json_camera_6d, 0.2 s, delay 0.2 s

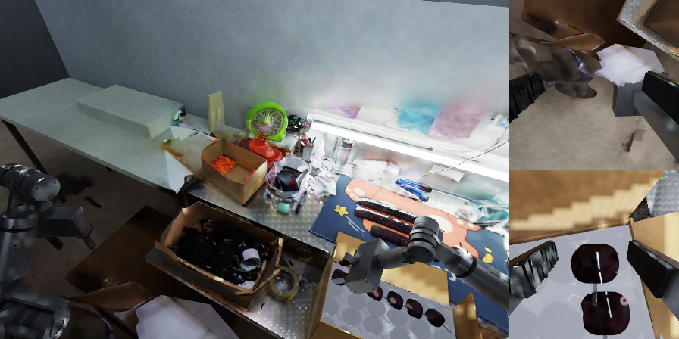R 293 353 835, -42 49 76, 56 -52 64, 68. L -556 236 752, -2 74 67, 100 2 1, 96. Base. Camera 832, 3 -76 -65
{"right": {"position": [0.293, 0.353, 0.835], "rotation": [-0.712, -0.700, 0.061, 0.564, -0.518, 0.642], "gripper": 0.068}, "left": {"position": [-0.556, 0.236, 0.752], "rotation": [0.008, -0.673, 0.740, 1.000, 0.020, 0.007], "gripper": 0.096}, "base": [0.000, 0.000, 0.000]}

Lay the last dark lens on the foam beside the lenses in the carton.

{"right": {"position": [0.302, 0.328, 0.798], "rotation": [-0.774, -0.621, 0.122, 0.521, -0.515, 0.681], "gripper": 0.066}, "left": {"position": [-0.556, 0.236, 0.752], "rotation": [0.009, -0.673, 0.740, 1.000, 0.020, 0.007], "gripper": 0.096}, "base": [0.000, 0.000, 0.000]}
